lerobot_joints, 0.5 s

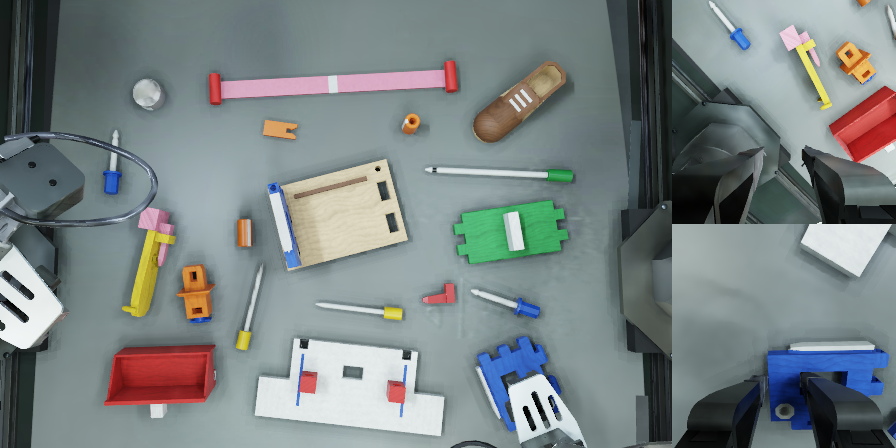R joints 37 3 42 -2 43 19, -175 -243 18, 0 1 -100, 93 36 0, 27. L joints 6 -30 33 0 92 -45, 11 295 207, -1 10 -100, -65 -76 -7, 28. Camera 24 -4 714, 7 0 -100, 0 -100 -1
{"right_j1.pos": 37.4, "right_j2.pos": 3.4, "right_j3.pos": 42.4, "right_j4.pos": -1.7, "right_j5.pos": 43.1, "right_j6.pos": 19.0, "right_grip.pos": 43, "left_j1.pos": 5.6, "left_j2.pos": -30.2, "left_j3.pos": 33.3, "left_j4.pos": -0.3, "left_j5.pos": 92.0, "left_j6.pos": -44.8, "left_grip.pos": 44}

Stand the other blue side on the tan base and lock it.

{"right_j1.pos": 37.5, "right_j2.pos": -0.4, "right_j3.pos": 40.7, "right_j4.pos": -1.3, "right_j5.pos": 47.9, "right_j6.pos": 18.7, "right_grip.pos": 0, "left_j1.pos": 5.5, "left_j2.pos": -30.2, "left_j3.pos": 33.3, "left_j4.pos": -0.3, "left_j5.pos": 92.0, "left_j6.pos": -44.8, "left_grip.pos": 43}
